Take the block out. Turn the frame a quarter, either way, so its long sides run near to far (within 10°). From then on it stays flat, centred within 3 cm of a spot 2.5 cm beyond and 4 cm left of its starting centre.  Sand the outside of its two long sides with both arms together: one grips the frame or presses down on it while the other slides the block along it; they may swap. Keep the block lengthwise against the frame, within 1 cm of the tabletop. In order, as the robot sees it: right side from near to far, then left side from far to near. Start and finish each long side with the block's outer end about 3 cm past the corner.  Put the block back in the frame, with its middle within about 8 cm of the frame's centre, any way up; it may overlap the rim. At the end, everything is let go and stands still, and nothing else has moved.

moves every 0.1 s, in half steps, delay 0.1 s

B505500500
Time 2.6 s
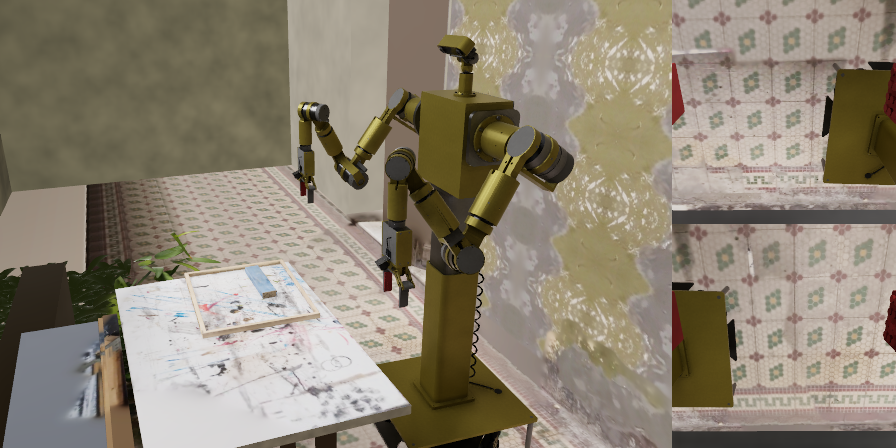C520 R471680800500600502467498594085e508651823 L536681592501600499467501594084e581651595 E500550

B510500500
B515500500
B518500500
B519501500
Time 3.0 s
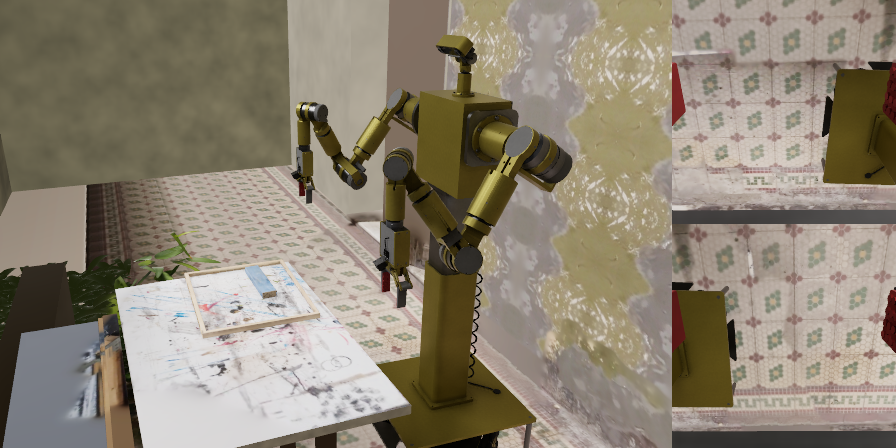C520 R468680799500600502467498594084e506651822 L534681591501600499467501594084e579651595 E500550

B519501500
B519501500
B519501500
B520501500
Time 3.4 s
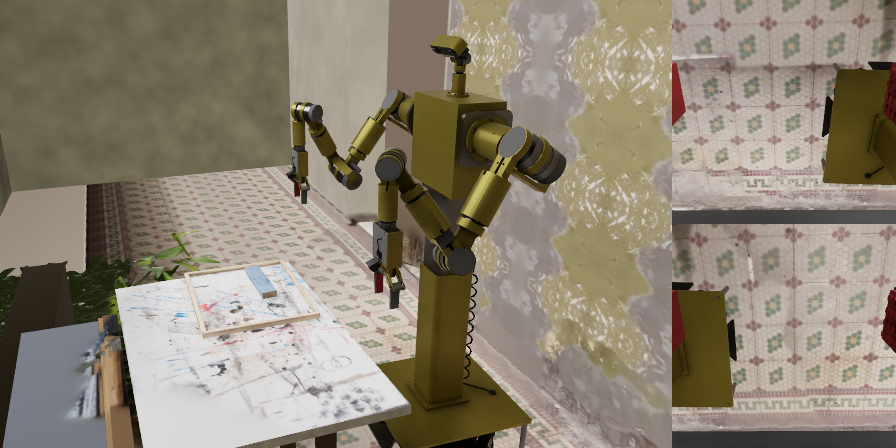C520 R464680798500600502467498594084e502651821 L530681590501600499467501594084e575651593 E500550

B520501500
B520502500
B519502500
B519502500
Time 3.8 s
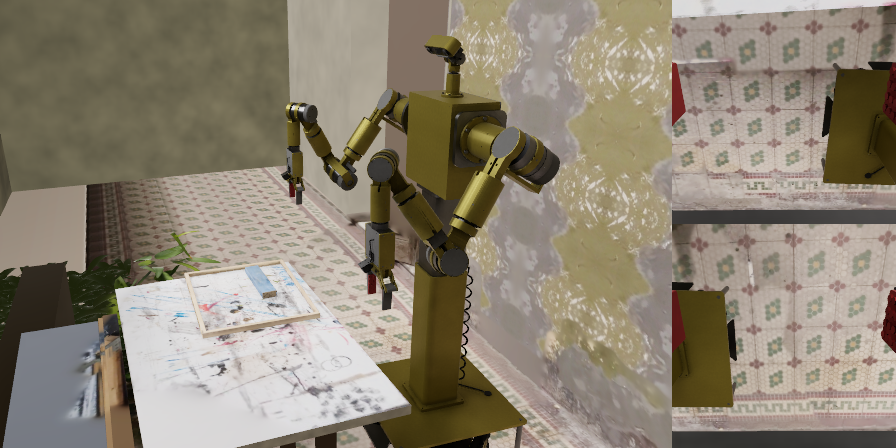C520 R459680796500600502467498594084e497651820 L525681588501600499467501594084e570651592 E500550

B519502500
B519502500
B519502500
B519502500
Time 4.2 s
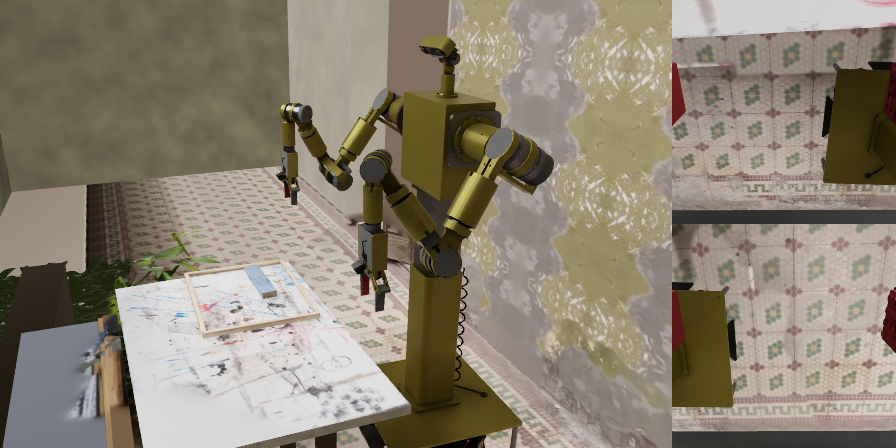C520 R455680794500600502467498594084e493651818 L521681586501600499467501594084e566651590 E500550

B519501500
B519501500
B519501500
B520502500
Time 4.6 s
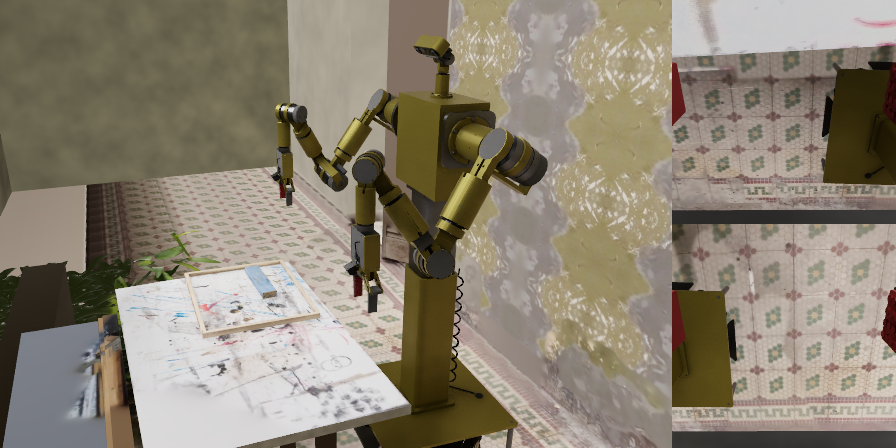C520 R450680793500600502467498594084e488651816 L516681585501600499467501594084e561651588 E500550

B520502500
B520502500
B519502500
B519502500
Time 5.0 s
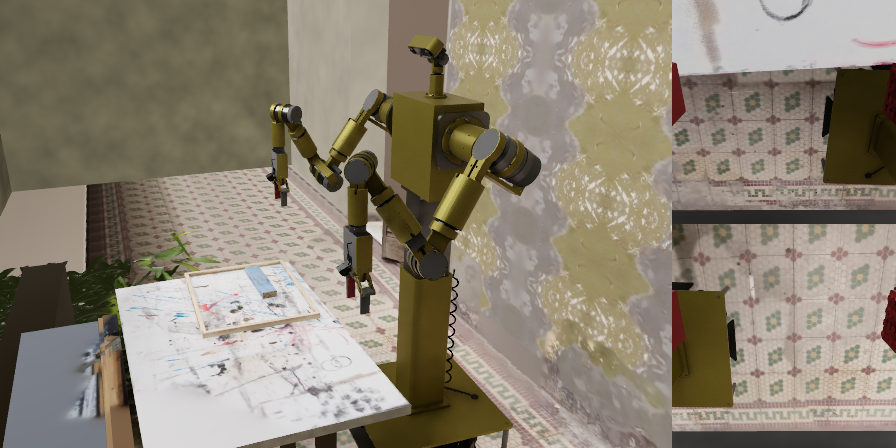C520 R446680791500600502467498594084e484651814 L511681583501600499467501594084e556651587 E500550

B519501500
B519501500
B519501500
B519502500
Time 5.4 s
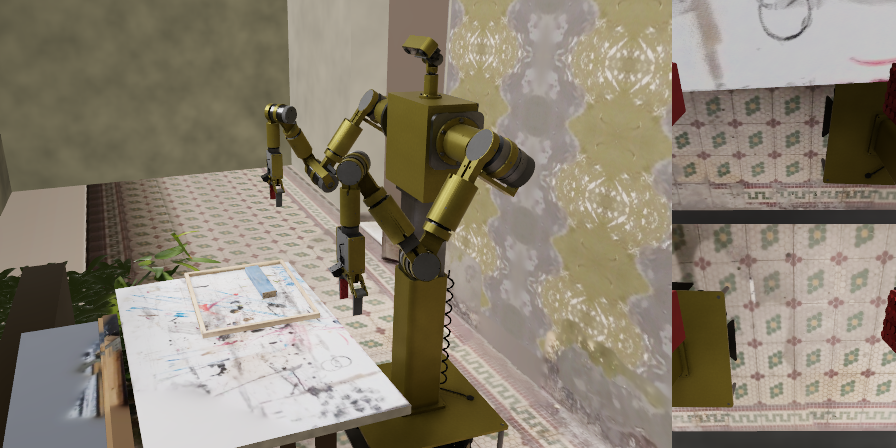C520 R441680789500600502467498594084e478651813 L506681581501600499467501594084e551651585 E500550

B519502500
B519502500
B519502500
B520502500
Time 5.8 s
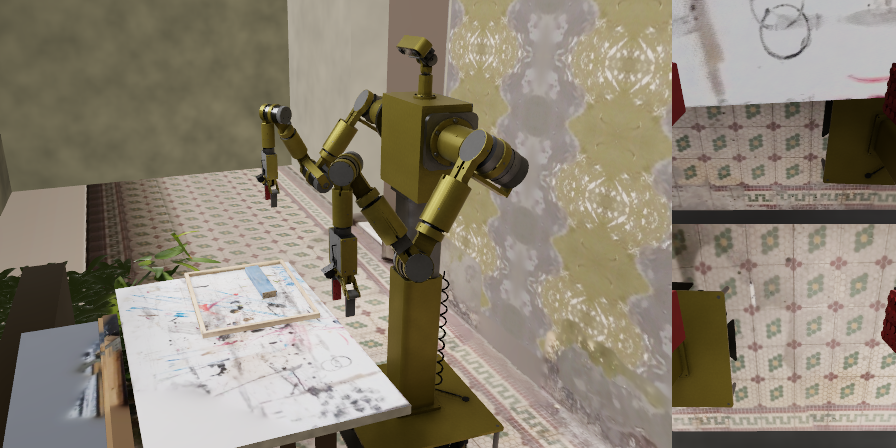C520 R436680787500600502467498594084e474651811 L502681580501600499467501594084e547651583 E500550

B520502500
B520501500
B519501500
B519501500
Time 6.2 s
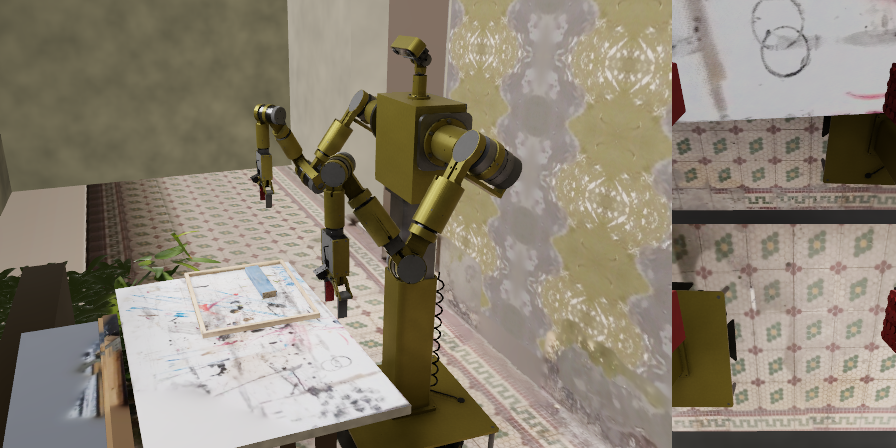C520 R432680786500600502467498594084e470651809 L498681578501600499467501594084e543651582 E500550

B519502500
B519502500
B519502500
B519502500
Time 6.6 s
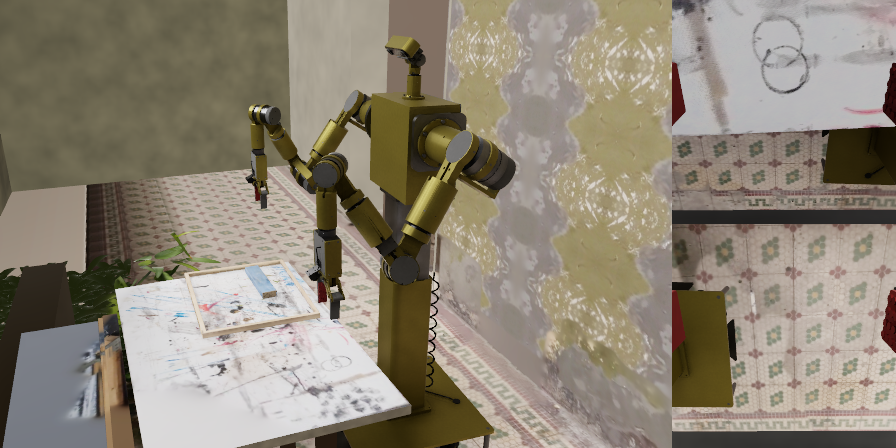C520 R427680784500600502467498594084e465651808 L493681577501600499467501594084e538651580 E500550

B519502500
B519502500
B520501500
B520501500
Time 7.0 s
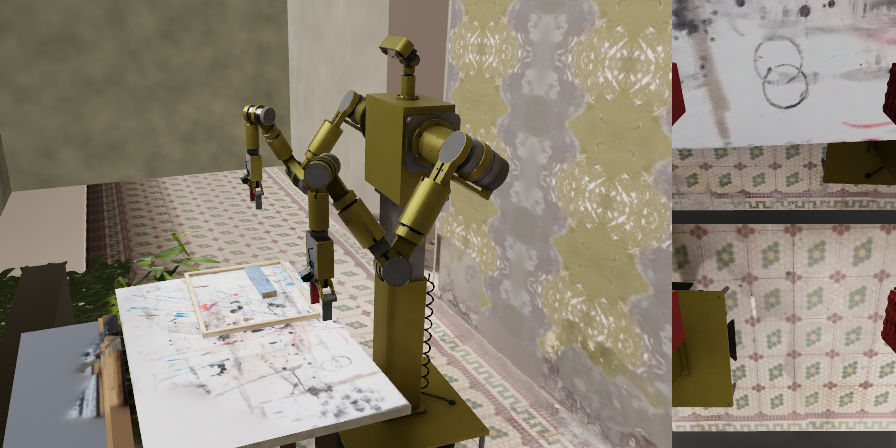C520 R423680783500600502467498594084e461651806 L489681575501600499467501594084e534651578 E500550

B520501500
B519502500
B519502500
B519502500
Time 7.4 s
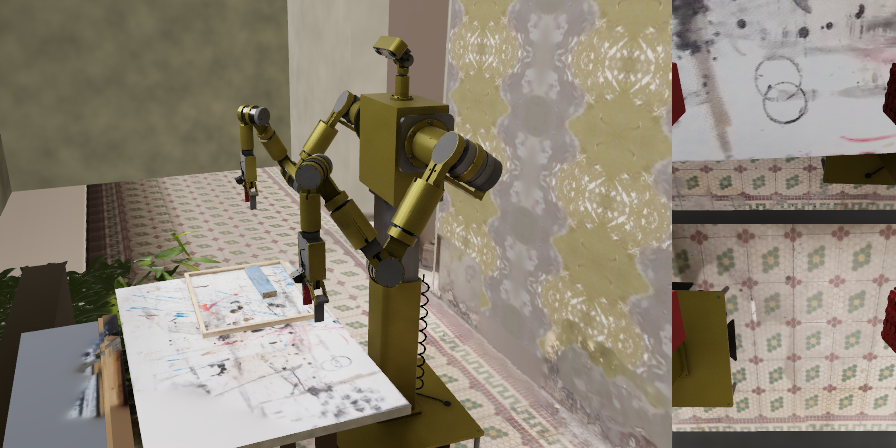C520 R418680781500600502467498594084e456651805 L484681573501600499467501594084e529651577 E500550

B519502500
B519501500
B519501500
B519501500
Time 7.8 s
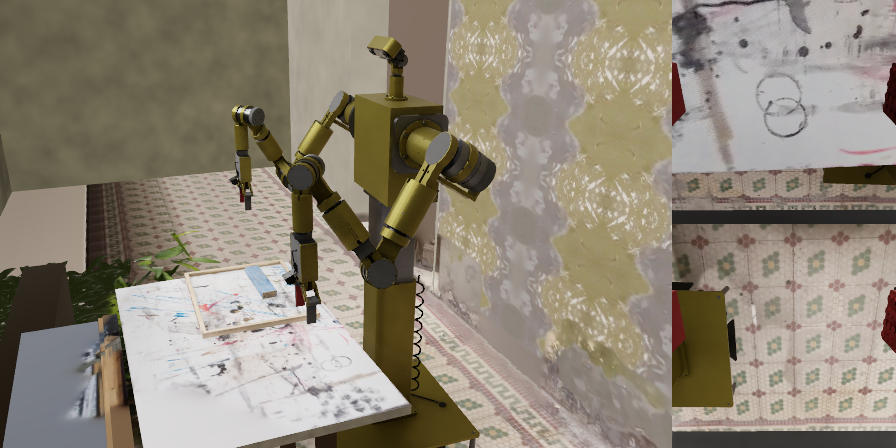C520 R414680779500600502467498594084e451651803 L479681572501600499467501594084e524651575 E500550

B519502500
B520502500
B520502500
B520502500
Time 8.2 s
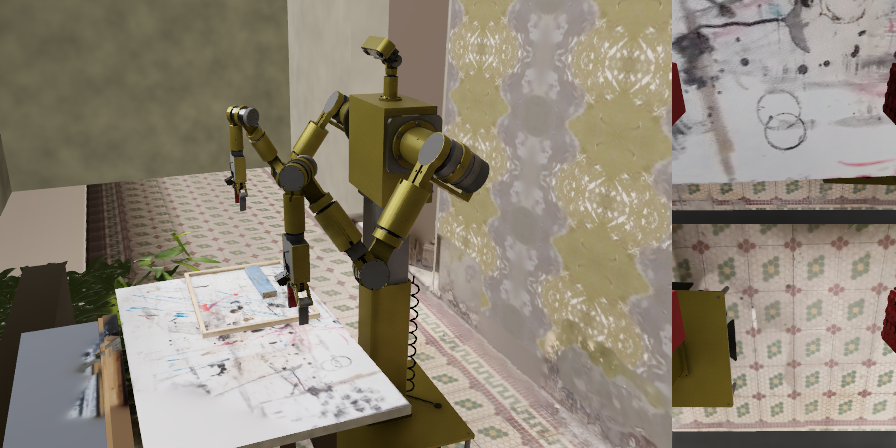C520 R409680778500600502467498594084e447651801 L475681570501600499467501594084e520651573 E500550

B519502500
B519502500
B519502500
B519501500
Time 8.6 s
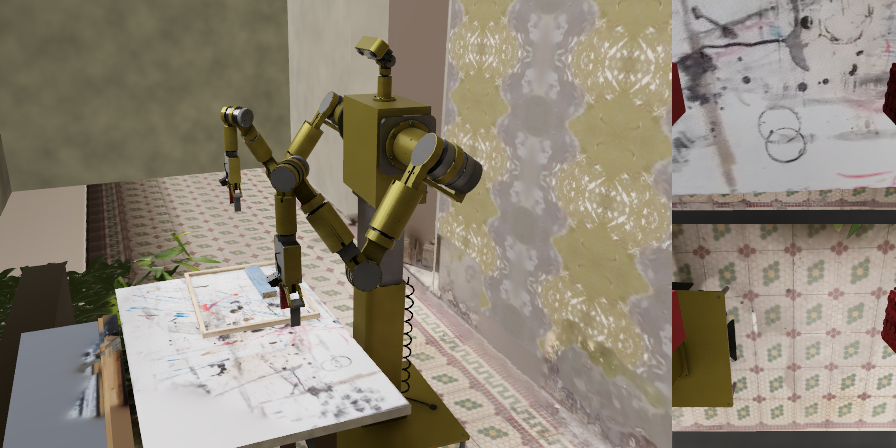C520 R404680776500600502467498594084e442651799 L470681568501600499467501594084e515651572 E500550

B519501500
B514501500
B509501500
B505501500
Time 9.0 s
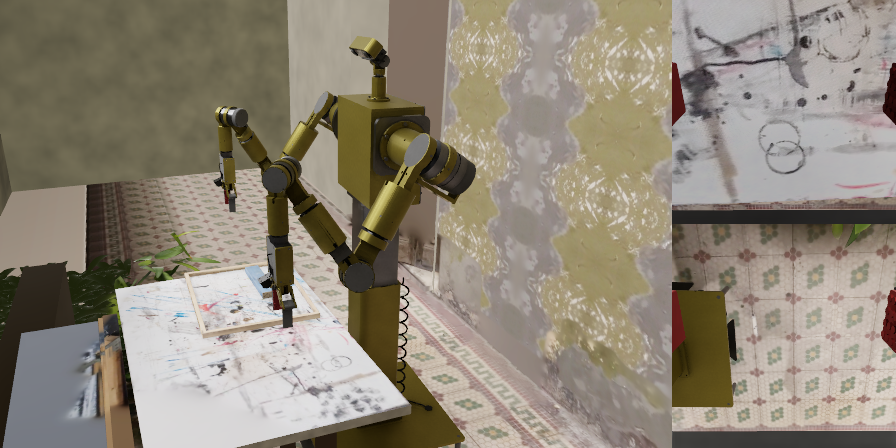C520 R400680774500600502467498594084e438651798 L466681567501600499467501594084e511651570 E500550

hold
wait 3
R501502498e500500500
R501504492500504500500e501502498
R500504485500508500500e500500494
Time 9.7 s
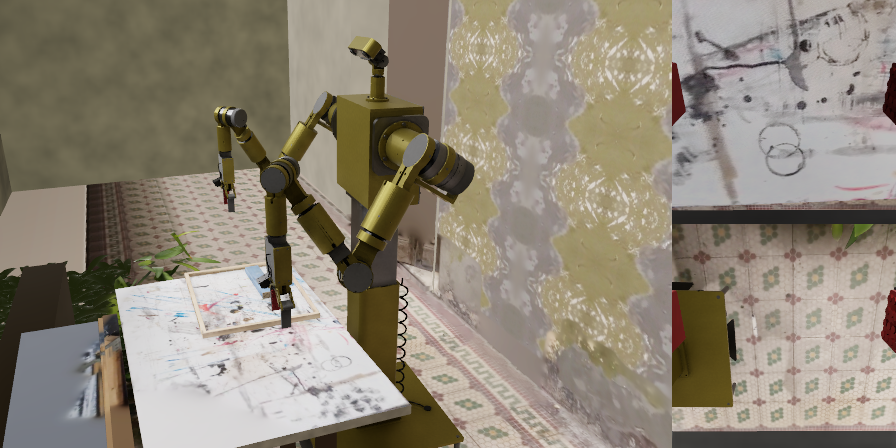C520 R400680774500600502468498595084e437651797 L465681567501600499467501594084e510651570 E500550

R503508478500510500500e501502490
R505510470501512498500e500502487
R505512464501516498500e501502484
R507514458501518498500e502502482
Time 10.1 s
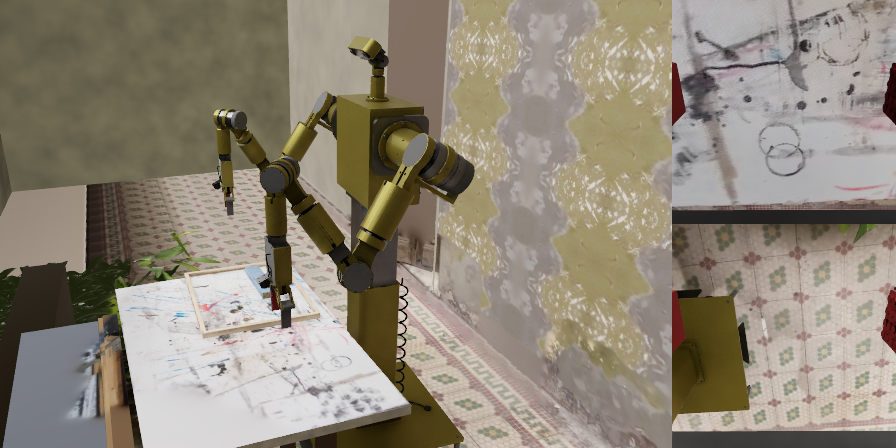C520 R401682768501600502478498598084e438651795 L465681567501600499467501594084e510651570 E500550

R509516452501520498500e502502480
R511516447501522498500e503504478
R514518444501524498500e504504476
R517520440500526500500e504504474
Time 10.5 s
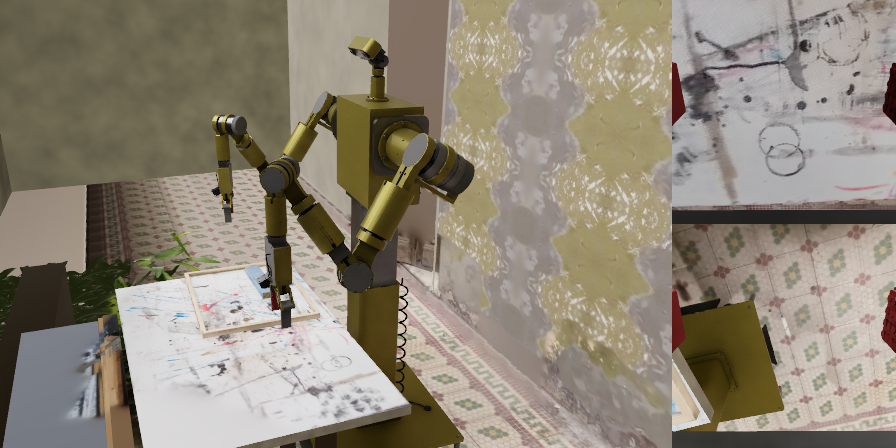C520 R402685758503600502493498600084e438651791 L465681567501600499467501594084e510651570 E500550

R518520437500528500500e505504472
R521520433501530498500e503502470
R526520431501530498500e504500468
R529520429502530501500e506500468
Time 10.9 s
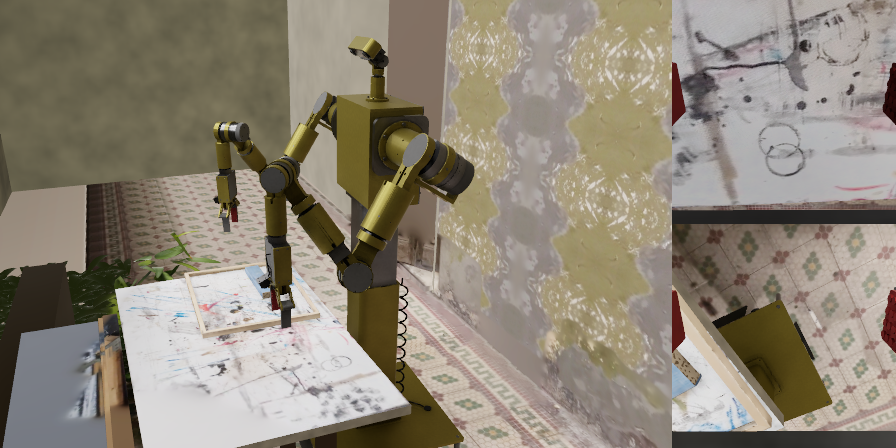C520 R406689745503600502517498599084e439652785 L465681567501600499467501594084e510651570 E500550

R531518430502532501500e507500466
R533518431500532500500e507500466
R535518431500532500500e507498466
R537518432502532501500e507498464
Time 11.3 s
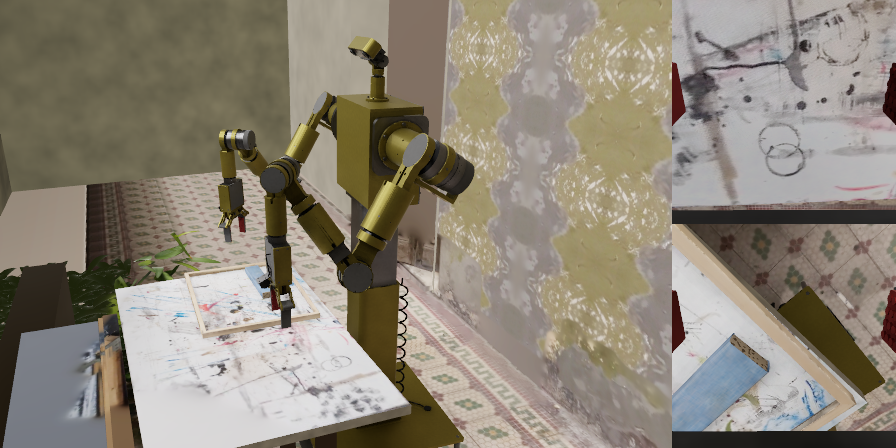C520 R413693730504600502541497591084e440652778 L465681567501600499467501594084e510651570 E500550

R538518433502532501500e507496464
R540516435502532501500e508496467
R540514439502530501500e510498468
R540514441499530502500e510498470
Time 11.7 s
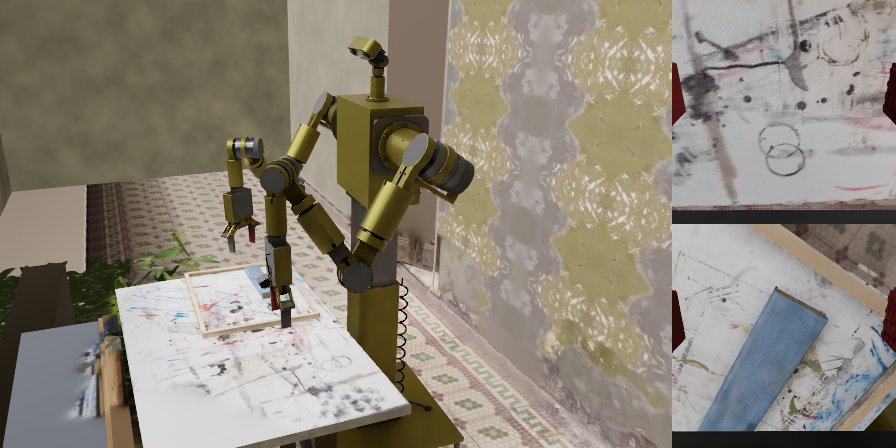C520 R422697715503600502565496576084e442651770 L465681567501600499467501594084e510651570 E500550

R539514443499530502500e510498474
R537512449499526502500e509496473
R536510453499524502500e509496473
R535510457499524502500e510496476
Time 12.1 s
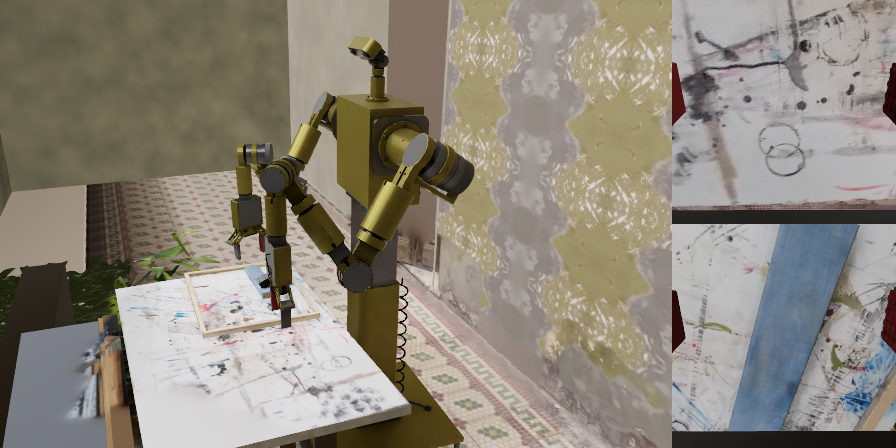C520 R429699705502600501579498561084e444650765 L465681567501600499467501594084e510651570 E500550

R533508462499522502500e509496478
R529508467499520502500e509496480
R526506471499518502500e506496481
R522504476499514502500e505496485
